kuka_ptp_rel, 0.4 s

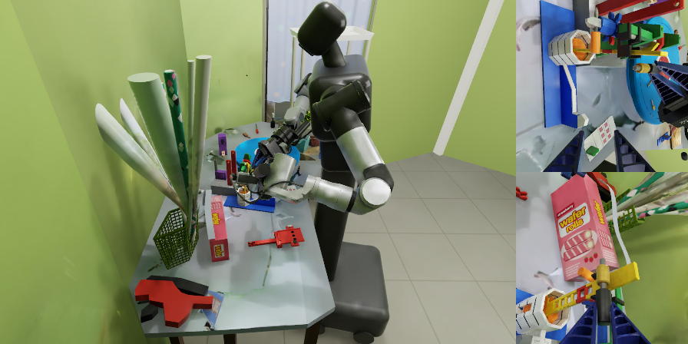R joints -34 -50 77 -124 38 24 -74, 286 77 177, 42 86 -29, 56 0 83, 13. L joints 26 41 20 -132 91 73 77, 230 202 187, 35 -69 -63, 0 -68 74, 27. Camera 58 1124 886, 17 -81 -57, -98 -20 0

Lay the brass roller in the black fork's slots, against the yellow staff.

R: PTP_REL {A1 0.42, A2 0.72, A3 -0.98, A4 1.34, A5 1.07, A6 -1.18, A7 0.57}
R: GRIP(0.0)
L: GRIP(27.7)
